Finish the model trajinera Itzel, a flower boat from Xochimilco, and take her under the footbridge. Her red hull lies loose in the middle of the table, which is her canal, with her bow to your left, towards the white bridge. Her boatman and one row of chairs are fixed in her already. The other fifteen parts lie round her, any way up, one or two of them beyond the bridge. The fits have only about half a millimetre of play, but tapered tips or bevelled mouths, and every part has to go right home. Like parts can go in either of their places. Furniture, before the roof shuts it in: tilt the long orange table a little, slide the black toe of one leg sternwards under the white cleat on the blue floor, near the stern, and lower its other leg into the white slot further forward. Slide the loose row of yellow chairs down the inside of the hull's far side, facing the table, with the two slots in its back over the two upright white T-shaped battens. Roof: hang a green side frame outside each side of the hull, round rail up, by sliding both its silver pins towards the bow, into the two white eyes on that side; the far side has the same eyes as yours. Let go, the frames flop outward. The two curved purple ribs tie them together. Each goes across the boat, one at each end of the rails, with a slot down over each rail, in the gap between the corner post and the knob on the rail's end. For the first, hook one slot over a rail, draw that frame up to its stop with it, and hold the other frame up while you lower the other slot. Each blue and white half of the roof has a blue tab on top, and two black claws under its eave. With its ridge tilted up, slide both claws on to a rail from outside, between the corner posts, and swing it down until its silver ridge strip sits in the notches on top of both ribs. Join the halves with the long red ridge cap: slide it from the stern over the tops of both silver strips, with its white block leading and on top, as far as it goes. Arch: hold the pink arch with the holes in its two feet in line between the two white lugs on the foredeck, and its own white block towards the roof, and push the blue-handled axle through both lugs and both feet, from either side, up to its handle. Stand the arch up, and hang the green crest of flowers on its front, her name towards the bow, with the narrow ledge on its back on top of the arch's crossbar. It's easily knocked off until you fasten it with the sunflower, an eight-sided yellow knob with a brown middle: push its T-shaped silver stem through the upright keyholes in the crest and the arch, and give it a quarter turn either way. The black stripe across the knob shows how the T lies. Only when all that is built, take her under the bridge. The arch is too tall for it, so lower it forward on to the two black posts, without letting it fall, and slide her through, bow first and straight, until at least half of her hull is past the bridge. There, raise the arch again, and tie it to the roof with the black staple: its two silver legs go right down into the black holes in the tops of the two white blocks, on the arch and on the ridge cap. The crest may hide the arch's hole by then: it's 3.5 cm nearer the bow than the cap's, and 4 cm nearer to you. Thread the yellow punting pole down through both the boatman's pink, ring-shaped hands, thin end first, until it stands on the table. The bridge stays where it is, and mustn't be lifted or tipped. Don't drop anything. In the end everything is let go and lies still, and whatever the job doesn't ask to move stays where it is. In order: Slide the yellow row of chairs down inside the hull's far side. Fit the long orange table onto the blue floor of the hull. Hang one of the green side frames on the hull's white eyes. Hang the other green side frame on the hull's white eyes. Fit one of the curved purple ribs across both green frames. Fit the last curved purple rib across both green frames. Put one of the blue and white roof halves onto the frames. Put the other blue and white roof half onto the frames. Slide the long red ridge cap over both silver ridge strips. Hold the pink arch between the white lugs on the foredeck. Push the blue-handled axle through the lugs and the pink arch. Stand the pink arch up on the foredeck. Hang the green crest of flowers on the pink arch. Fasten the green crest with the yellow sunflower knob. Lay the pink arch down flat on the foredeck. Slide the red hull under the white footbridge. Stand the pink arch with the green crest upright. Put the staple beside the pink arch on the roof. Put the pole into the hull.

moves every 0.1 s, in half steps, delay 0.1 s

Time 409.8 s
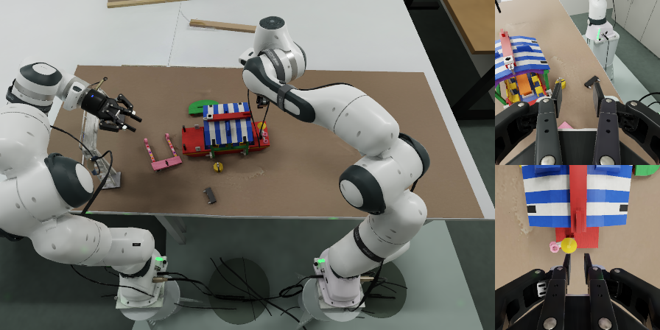C563 R518721424497600502489498599020e583653320 L414709391584547472467501406039e394648303

R584492457496498496500 L494526524518518524500
R587492456496498496500 L491530522520518526500
R601490456496498496500 L491536522521520527500
R580492461496498496500 L494528519518516522500
